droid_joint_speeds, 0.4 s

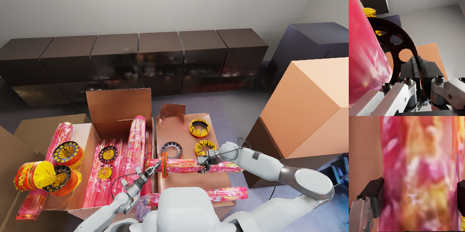R joints -99 -37 58 117 63 -17 -39, 393 -124 862, 12 45 -89, 99 2 14, 68. L joints 103 -20 -31 -135 -134 -3 21, 389 106 950, 72 -69 7, -11 -1 99, 3. Camera -52 35 1901, 65 -1 -76, -1 -100 1

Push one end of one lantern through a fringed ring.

[-0.31, -0.02, -0.05, -0.08, -0.23, 0.30, 0.12, 0.72, -0.17, -0.31, 0.58, -0.01, 0.51, -0.32, -0.08, 1.00]
